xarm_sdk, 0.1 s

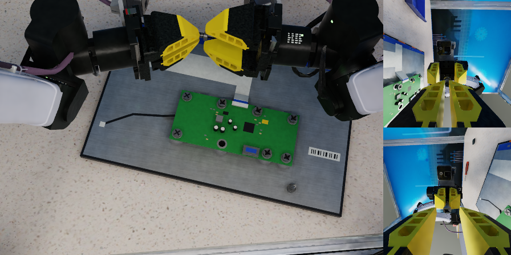R 331 -38 168, 18 98 1, -1 1 -100, 40. L 335 -6 169, 13 -99 -2, 3 -1 100, 6. Camera -19 31 711, 37 -5 -93, -8 -100 2
right.set_servo_cartesian([330.9, -37.7, 167.8, -89.5, 0.8, -10.2])
right.set_gripper_position(364)
left.set_servo_cartesian([334.9, -6.3, 169.3, 90.9, 1.5, 7.7])
left.set_gripper_position(58)

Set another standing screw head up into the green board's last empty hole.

right.set_servo_cartesian([330.6, -37.4, 168.0, -89.5, 0.7, -10.2])
right.set_gripper_position(368)
left.set_servo_cartesian([334.4, -5.9, 171.0, 90.8, 1.4, 7.7])
left.set_gripper_position(0)
